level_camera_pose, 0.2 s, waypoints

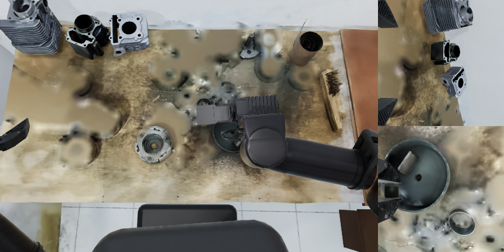R 164 772 232, 11 98 18, -4 -18 98, 23. L -446 633 216, 31 59 75, 93 0 -38, 103. Camera 853, 0 96 27, 100 0 0
R541693308511598518496482598023 L388658304531559575593500462103

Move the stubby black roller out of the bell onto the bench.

R547692304511598518496483598008
